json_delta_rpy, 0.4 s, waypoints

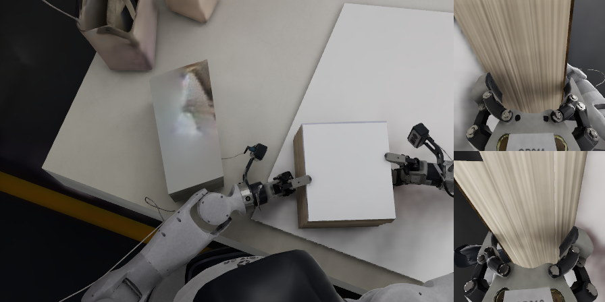R 321 -383 96, 31 94 -17, -23 -10 -97, 126. L 317 -192 103, 19 -98 -7, -16 -10 98, 126. Camera 129 33 1247, 24 -3 -97, -14 -99 0

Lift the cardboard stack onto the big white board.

{"right": {"position": {"x": 5.7, "y": 8.3, "z": 6.1}, "rotation": {"roll": 2.0, "pitch": -0.4, "yaw": 0.9}}, "left": {"position": {"x": -9.8, "y": -19.7, "z": 23.8}, "rotation": {"roll": -3.8, "pitch": -1.4, "yaw": -2.0}}}
